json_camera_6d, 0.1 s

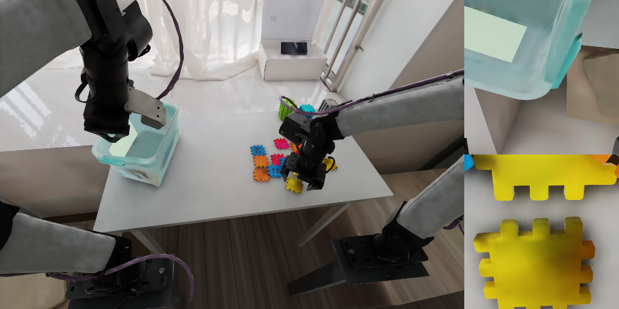R 202 87 624, -4 64 77, 90 36 -25, 67. L -249 -63 425, -40 45 80, 12 89 -44, 61. Camera 560, 5 -63 -78
{"right": {"position": [0.202, 0.087, 0.624], "rotation": [0.435, -0.679, 0.591, 0.899, 0.360, -0.249], "gripper": 0.067}, "left": {"position": [-0.249, -0.063, 0.425], "rotation": [0.911, 0.083, 0.405, 0.116, 0.889, -0.443], "gripper": 0.061}}

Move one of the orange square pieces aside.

{"right": {"position": [0.212, 0.057, 0.604], "rotation": [0.594, -0.598, 0.538, 0.802, 0.488, -0.344], "gripper": 0.068}, "left": {"position": [-0.249, -0.063, 0.425], "rotation": [0.911, 0.083, 0.405, 0.116, 0.889, -0.443], "gripper": 0.062}}
